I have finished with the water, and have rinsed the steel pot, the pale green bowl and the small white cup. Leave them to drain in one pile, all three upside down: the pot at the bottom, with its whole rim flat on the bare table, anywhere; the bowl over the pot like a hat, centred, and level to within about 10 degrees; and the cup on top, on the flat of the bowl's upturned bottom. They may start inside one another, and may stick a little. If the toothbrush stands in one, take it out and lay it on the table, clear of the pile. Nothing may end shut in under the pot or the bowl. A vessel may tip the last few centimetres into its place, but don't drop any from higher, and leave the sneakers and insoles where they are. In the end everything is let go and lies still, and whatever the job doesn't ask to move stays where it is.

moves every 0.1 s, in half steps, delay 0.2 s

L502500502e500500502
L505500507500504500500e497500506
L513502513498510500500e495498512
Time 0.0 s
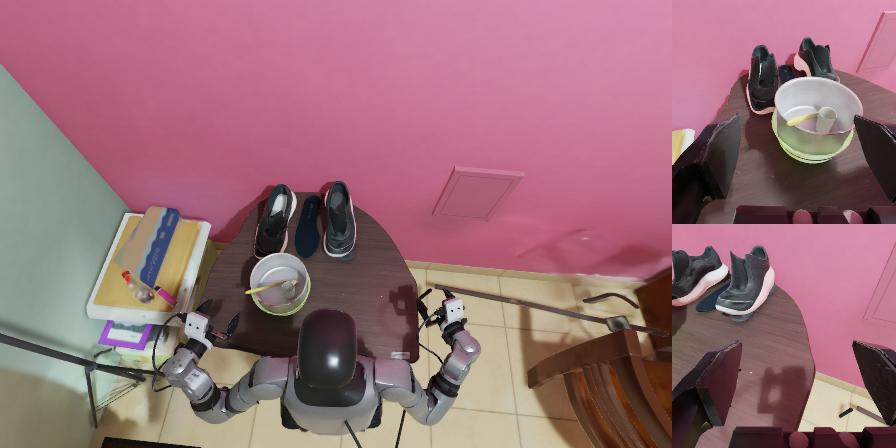C560 R573752341465527590593506535080e566756267 L434732326536525590593495465080e432752266

L520504520498516500500e490498519
L527504529498520502500e489496527
L533506533496524504500e487494533
L538506538495526506500e484490537
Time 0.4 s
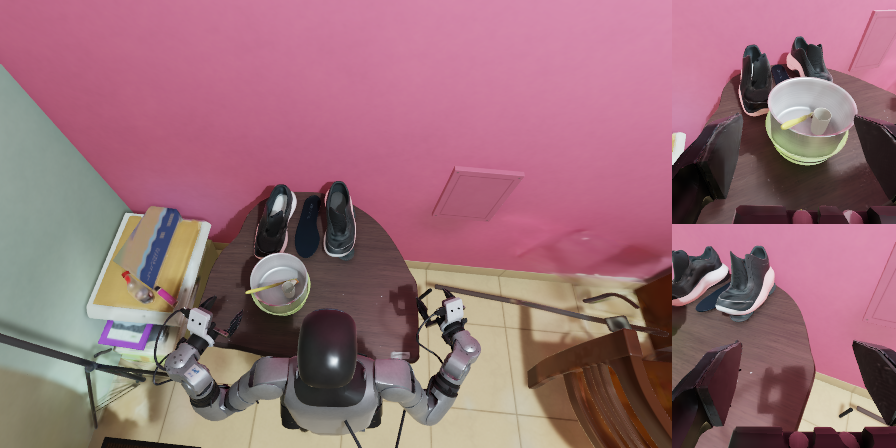C560 R573752341465527590593506535080e566756267 L436733329542525587591493458080e431752268

L544508539493528505500e484490541
L550510539491532507500e483486545
L554512540491534511500e483482549
L554516540488534515500e485480549
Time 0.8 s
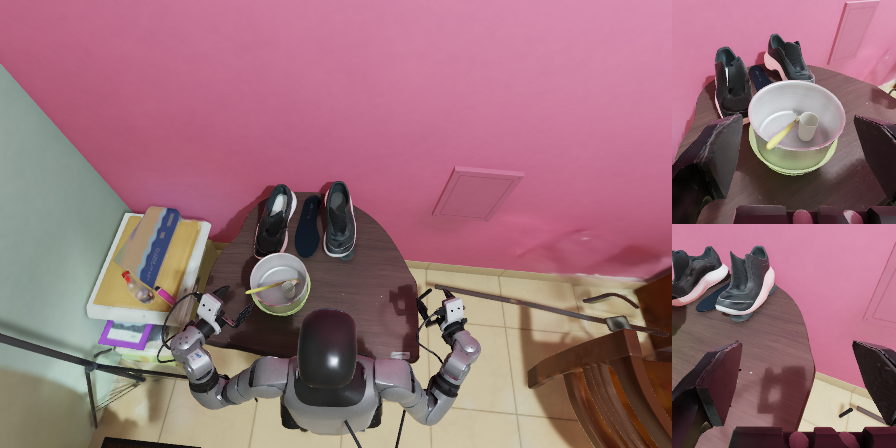C560 R573752341465527590593506535080e566756267 L444733335556528578582494444080e429750275

L555520536488532517500e487476549
L555524534486532521500e487472547
L551528529485530525500e489468547
L546530527485528529500e489464545
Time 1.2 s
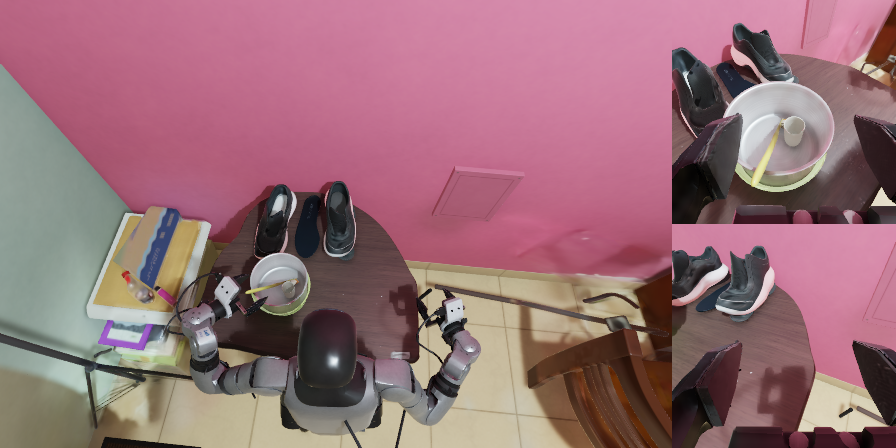C560 R573752341465527590593506535080e566756267 L454736341568538563569496428080e426747283

L538532524485524531500e492462541
L530534521485520531500e492460537
L520536520485516533500e495460534
L508538517486514535500e495460528
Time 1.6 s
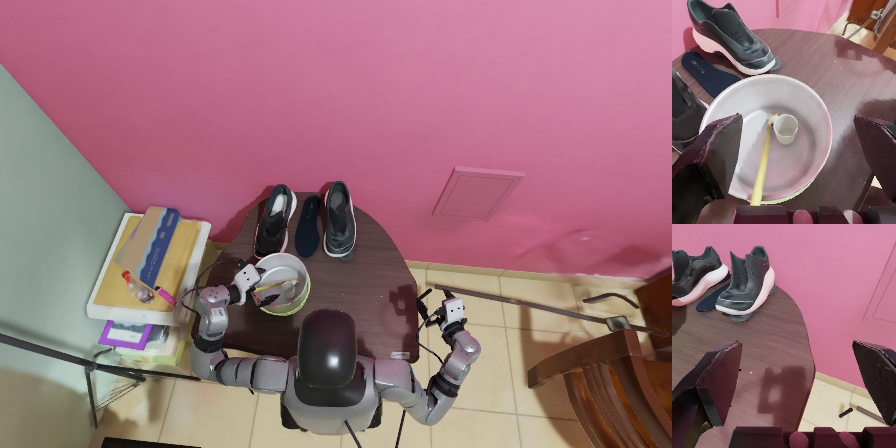C560 R573752341465527590593506535080e566756267 L463741345570554546555499417080e424740291

L498538516486510535500e498458524
L489536513488506535500e498460518
L481532512489502533500e499460514
L473530511491500533500e499462510
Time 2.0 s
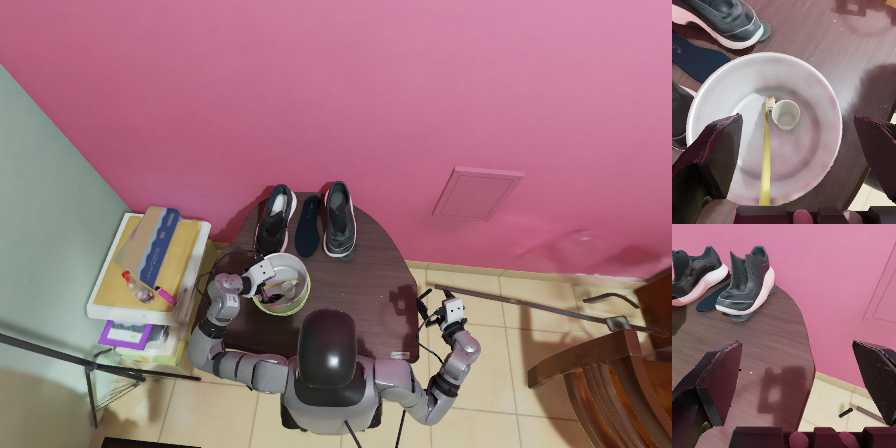C560 R573752341465527590593506535080e566756267 L465748347561572533547501412080e423733296

L467526511491498531500e499466508
L465522508493496529500e500470504
L463516508495494526500e500472502
L463512506496494522500e500476500
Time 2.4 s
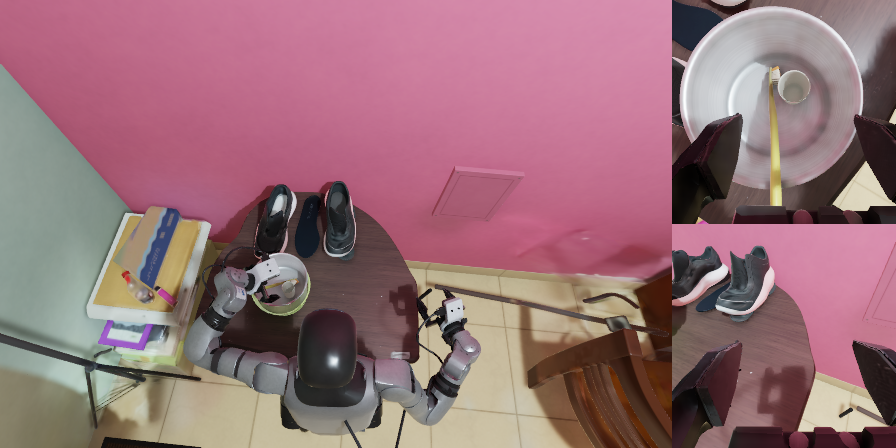C560 R573752341465527590593506535080e566756267 L460755348546585526546502411080e423727298

L465506508498494518500e500478498
L469502507500496516500e500482498
L477498508503496512500e500486498
L485494509505498509500e500492500
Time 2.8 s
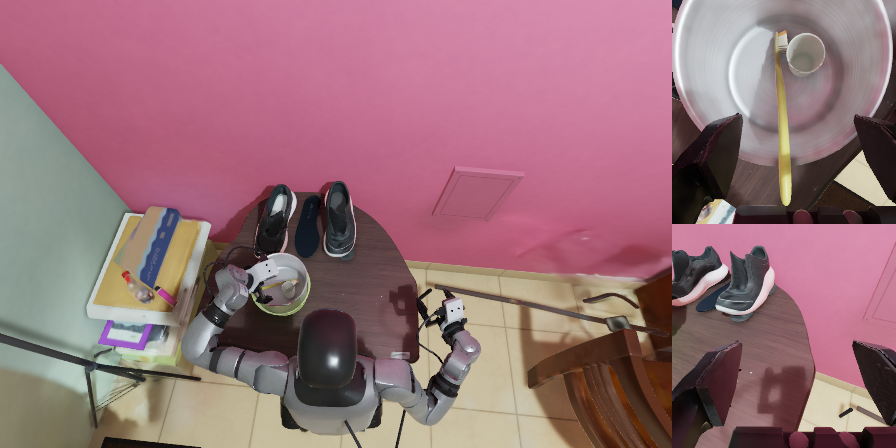C560 R573752341465527590593506535080e566756267 L454759347533592521548503412080e423723298

L491488511508498505500e500494500
L495484512508498501500
L497484512508498501500
L499484512508498501500
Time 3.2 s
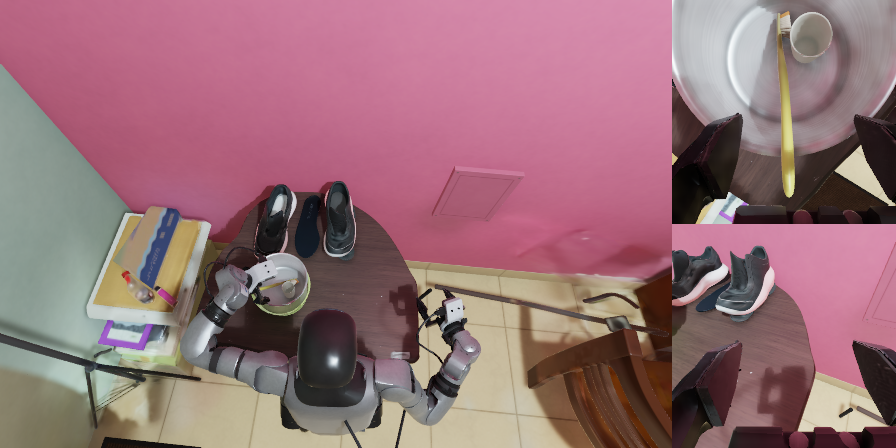C560 R573752341465527590593506535080e566756267 L452760347530593520548503412080e423722298

L499484512508500501500
L497488510506500501500
L497492506
L499492506
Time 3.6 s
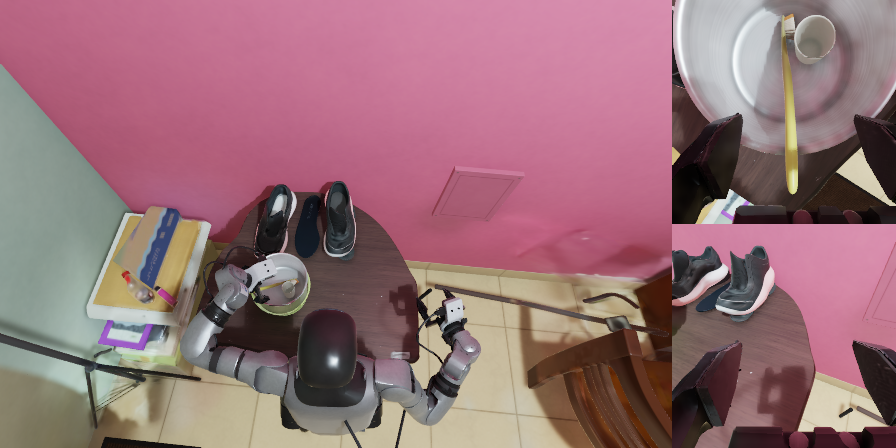C560 R573752341465527590593506535080e566756267 L452759347530593522548505413080e423721298

L500496502
hold
hold
hold
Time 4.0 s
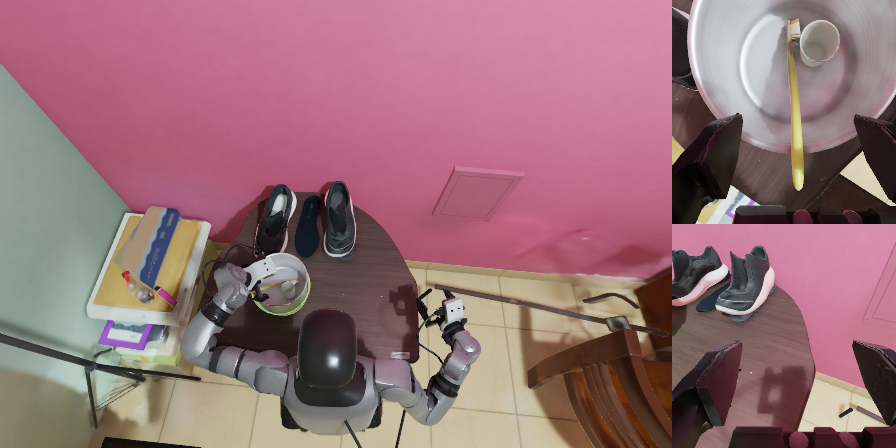C560 R573752341465527590593506535080e566756267 L452758348530592524548507413080e423721298

hold
L504510502500500500460
L506518505500500500460
L510524505500500500470
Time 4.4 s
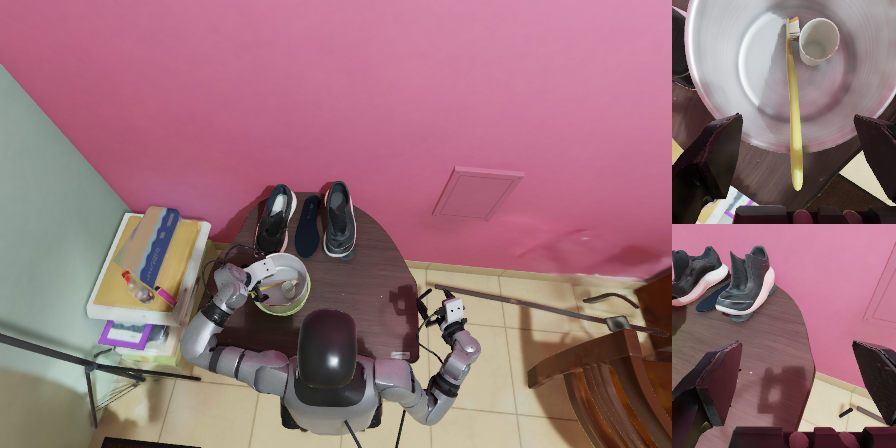C560 R573752341465527590593506535080e566756267 L452758348530593524548507413074e423721298

L506524503498500500490
L506522503
L504520504
L504516504
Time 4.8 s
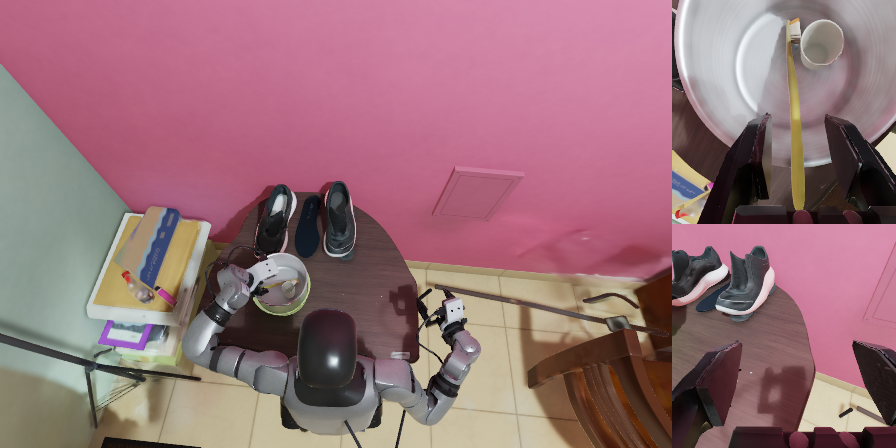C560 R573752341465527590593506535080e566756267 L453762349530592523549506413038e423723299

L504516502
L504514502
L504516502
L502514502
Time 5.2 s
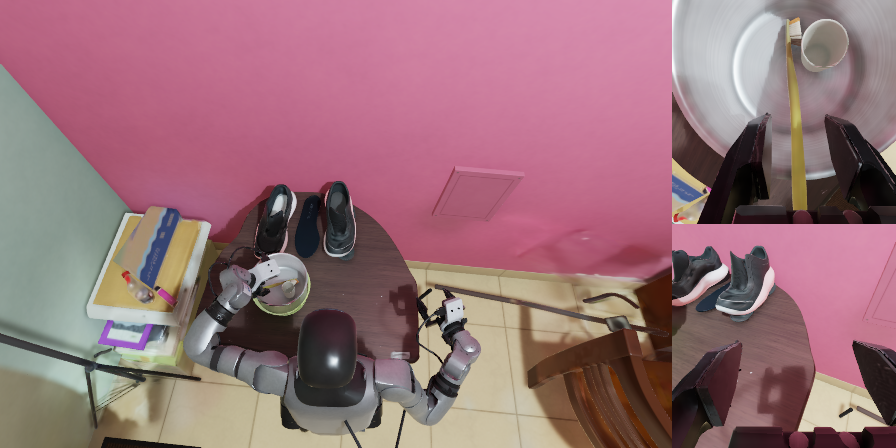C560 R573752341465527590593506535080e566756267 L454764350530592523548506413038e424725300

L502514502
L502512502
L504512502
L504512502
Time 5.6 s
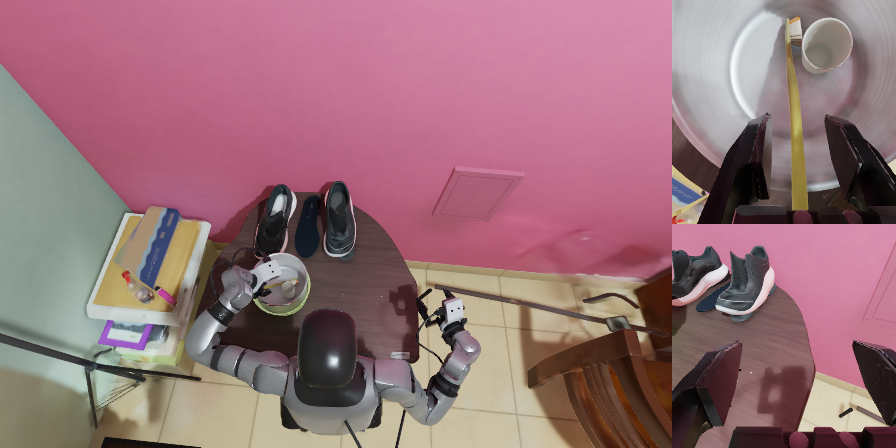C560 R573752341465527590593506535080e566756267 L454766350530592523548506413038e424726300

L504512502
L502512502
L502512502
L502512500
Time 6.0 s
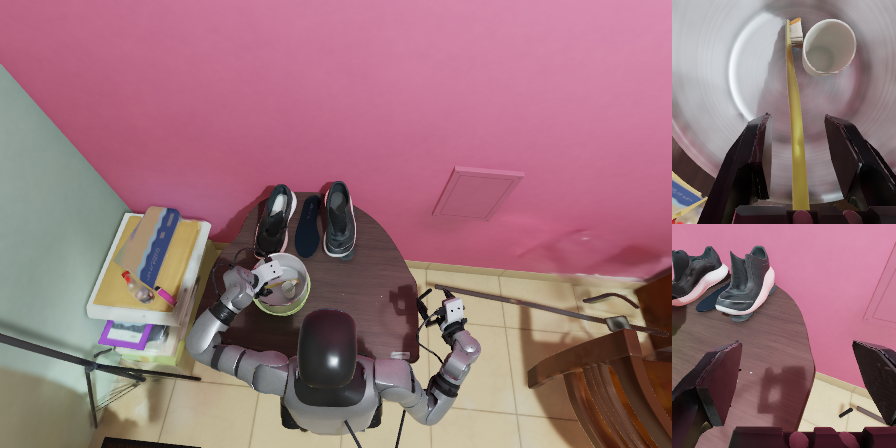C560 R573752341465527590593506535080e566756267 L455768351530592523548506413038e424727301

L502512500
L502510502
L502506502
L502504500
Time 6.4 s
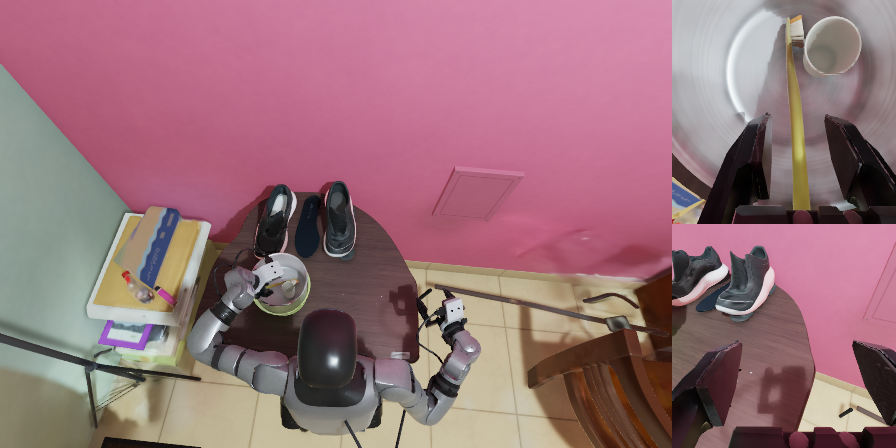C560 R573752341465527590593506535080e566756267 L455769351530592523549506413038e424728301

hold
hold
L502502500502500500463
L500502500502500500463
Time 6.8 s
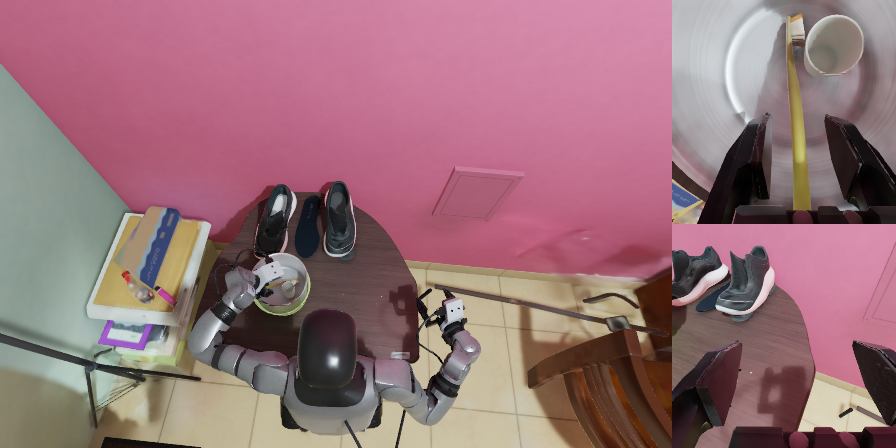C560 R573752341465527590593506535080e566756267 L455770351530593523549506413038e424729301

L502500500500500500478
L502498500500500500493
L502500500500500500493
L498502500500500500493
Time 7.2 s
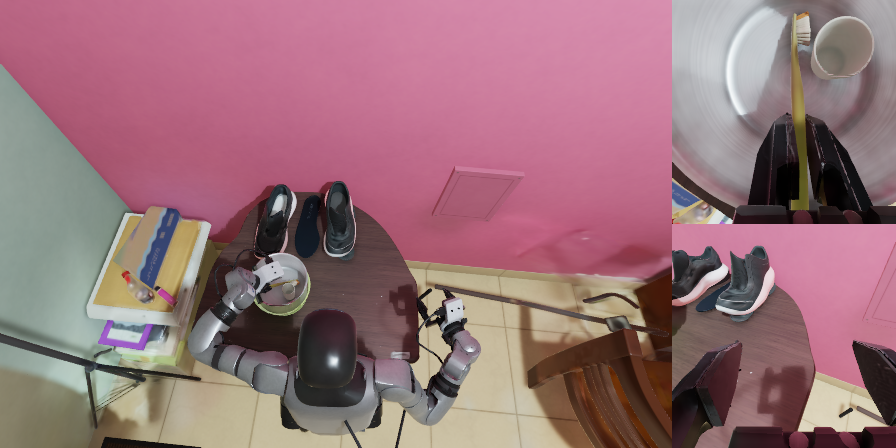C560 R573752341465527590593506535080e566756267 L456770351530592524549506413009e424729301

hold
hold
hold
hold
